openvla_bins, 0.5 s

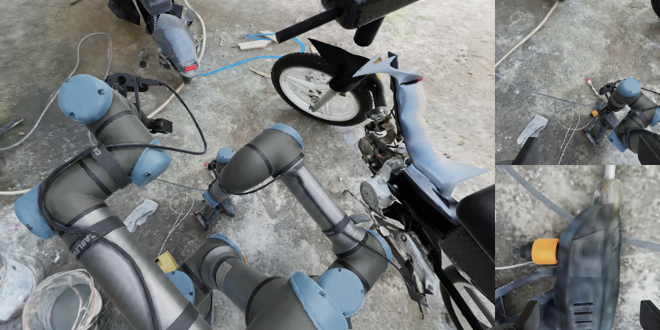R -133 142 1434, -12 59 80, 85 -35 39, 87. L -264 -93 737, -2 2 100, 100 1 2, 88. Camera 1385, -1 -53 -85

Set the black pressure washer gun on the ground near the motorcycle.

125 149 153 128 129 129 253 128 128 128 128 128 128 255
